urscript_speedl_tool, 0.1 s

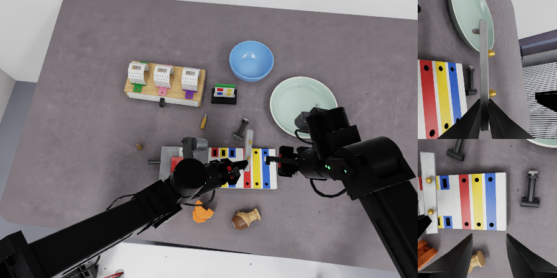R 181 599 134, -19 96 20, 98 21 -6, 33. L 83 640 144, 82 38 42, 47 -87 -13, 8. Camera 763, 0 95 31, 100 0 0

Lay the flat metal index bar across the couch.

speedl(in_tool([0.052, -0.109, -0.046, 0.22, -0.10, 0.09]), a=5) # right
rq_move(167) # right
speedl(in_tool([-0.017, 0.011, -0.023, -0.30, 0.03, -0.20]), a=5) # left
rq_move(255) # left
